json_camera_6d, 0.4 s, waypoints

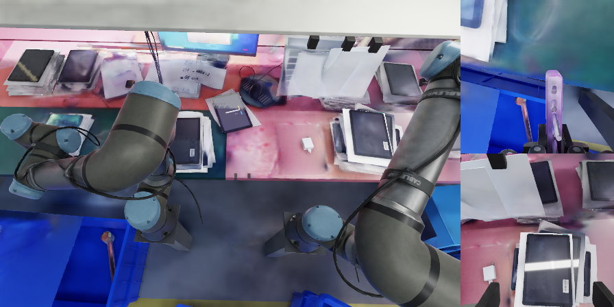R 605 -204 691, 2 -5 100, 100 9 -2, 88. L -630 66 951, -3 46 89, 98 -14 10, 15. Camera 1790, 2 -46 -89
{"right": {"position": [0.605, -0.204, 0.691], "rotation": [0.085, -0.995, -0.051, 0.996, 0.086, -0.018], "gripper": 0.088}, "left": {"position": [-0.630, 0.066, 0.951], "rotation": [-0.173, -0.875, 0.452, 0.985, -0.142, 0.103], "gripper": 0.015}}

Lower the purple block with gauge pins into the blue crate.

{"right": {"position": [0.604, -0.204, 0.691], "rotation": [0.084, -0.995, -0.052, 0.996, 0.085, -0.019], "gripper": 0.088}, "left": {"position": [-0.674, 0.231, 0.971], "rotation": [-0.071, -0.886, 0.459, 0.997, -0.054, 0.050], "gripper": 0.000}}
